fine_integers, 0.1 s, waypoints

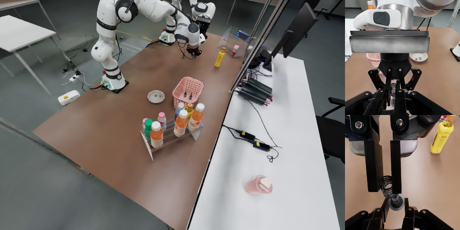R 530 -24 245, -4 57 -82, 100 7 0, 32. L 528 -8 342, 5 -82 -56, -100 -7 1, 13. Camera 844 -1156 876, -22 55 -81, 88 46 7
52967,-2427,24470,-18016,-19279,-5615,3186,52785,-788,34232,17010,-15804,8926,1303

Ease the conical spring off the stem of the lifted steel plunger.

53055,-2338,24703,-18064,-19209,-5678,7,53055,-873,34432,17169,-15716,8697,17
